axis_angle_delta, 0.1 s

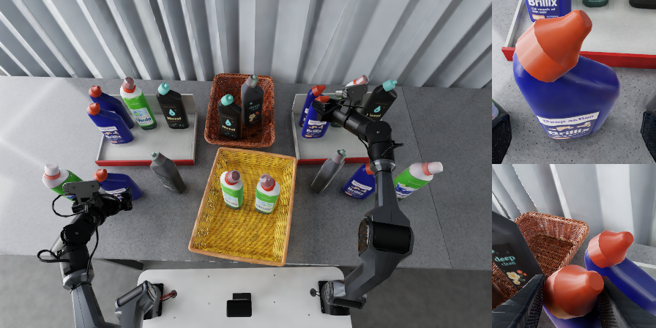R 538 -257 234, 79 49 -37, 42 -87 -25, 38. L 283 378 152, 76 5 -65, 7 -100 -1, 99. Camera -4 -8 926, 44 -1 -90, -2 -100 1

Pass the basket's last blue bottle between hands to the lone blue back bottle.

right position: 0.1 -0.2 -2.1; rotation: 0.49 0.87 0.08 1.0; gripper: 0.0
left position: 0.0 0.0 0.0; rotation: 0.93 -0.03 -0.37 0.1; gripper: 10.0
